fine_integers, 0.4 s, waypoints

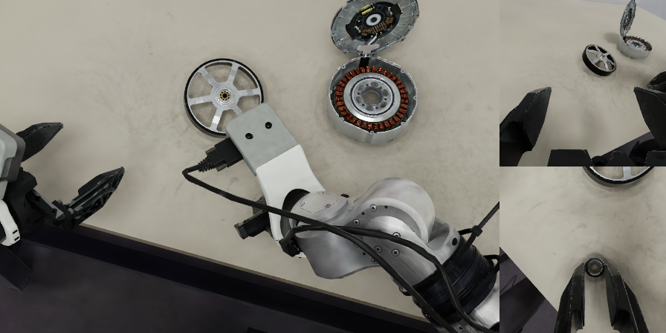R 302 39 21, 44 34 -84, 62 -79 1, 20. L 309 218 88, 77 -56 -30, -54 -83 16, 82. Camera 54 32 681, 40 4 -92, 11 -99 0
30241,3887,2055,-26901,-9328,-8089,1951,30900,21809,8775,21619,-5039,14974,8240

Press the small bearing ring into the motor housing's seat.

30437,4230,2568,-26714,-9220,-8311,716,30847,21852,8765,21626,-5076,14970,8240
